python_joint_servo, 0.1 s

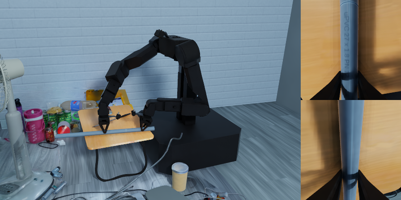R joints -62 -4 99 -47 54 49 -34, 598 60 23, 2 17 -98, 16 97 17, 26. L joints -17 -2 -21 109 -5 11 -72, 364 101 20, 34 -5 -94, -16 -99 -1, 26. Torso joints 279. Base. Camera 845 1595 790, -32 -88 -34, -94 34 0
right.servo_j([-1.077, -0.077, 1.734, -0.812, 0.946, 0.855, -0.600])
right.gripper.move(0.026)
left.servo_j([-0.296, -0.029, -0.371, 1.898, -0.094, 0.199, -1.261])
left.gripper.move(0.026)
torso.move(0.279)
base.move(0.000, 0.000, 0.000)

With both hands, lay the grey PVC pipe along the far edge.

right.servo_j([-1.082, -0.073, 1.732, -0.823, 0.944, 0.862, -0.599])
right.gripper.move(0.000)
left.servo_j([-0.296, -0.028, -0.371, 1.906, -0.097, 0.198, -1.269])
left.gripper.move(0.000)
